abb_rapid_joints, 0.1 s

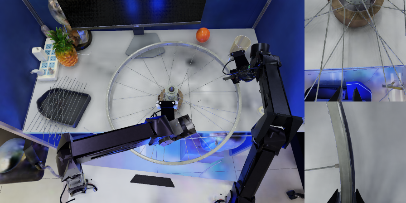R joints -5 126 114 -56 -12 -26, 520 -312 91, 35 16 -92, 39 -92 -1, 13. L joints -65 107 92 -59 -26 -65, 252 -34 129, 46 -4 -89, 7 -99 9, 11. Camera 12 -14 886, 40 7 -91, 11 -99 -2
T_ROB_R: MoveAbsJ [-4.9,125.9,114.5,-56.2,-11.8,-25.7], vmax, fine, tool0;
T_ROB_R: g_MoveTo 13.3;
T_ROB_L: MoveAbsJ [-65.0,107.1,92.4,-59.0,-25.7,-65.4], vmax, fine, tool0;
T_ROB_L: g_MoveTo 11.0;

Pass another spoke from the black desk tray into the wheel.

T_ROB_R: g_MoveTo 0.0;
T_ROB_L: MoveAbsJ [-63.6,99.7,83.3,-55.7,-24.7,-62.2], vmax, fine, tool0;
T_ROB_L: g_MoveTo 10.5;
